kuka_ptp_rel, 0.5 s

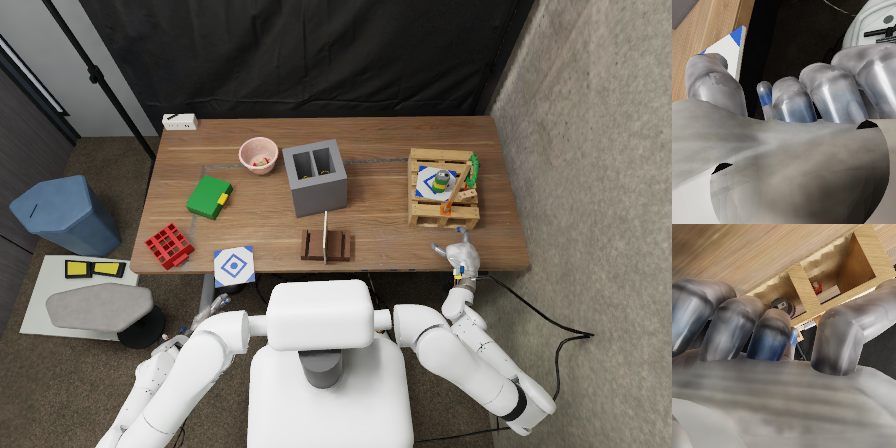R joints -114 -48 11 -119 10 -7 -42, 387 -424 90, 72 44 -53, -45 88 12, 95, tips -57 -118 216, -67 -232 217, -19 -163 137, 1 -167 131, 22 -172 125. L joints 127 39 -25 -117 -78 21 -3, 231 339 30, 67 -74 -1, 6 7 -100, 39, tips -45 138 216, -46 200 218, -11 152 136, 10 155 132, 31 158 127. Camera -188 -30 1350, 46 -1 -89, -4 -100 -1

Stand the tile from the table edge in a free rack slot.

L: PTP_REL {A1 -5.51, A2 -1.02, A3 2.32, A4 1.04, A5 -7.24, A6 3.48, A7 7.36}
L: GRIP(37.4)
L: SET_thumb({thumb_x 0.5, thumb_y 1.0, thumb_z -0.2})
L: SET_index({index_x 0.5, index_y -1.2, index_z -0.1})
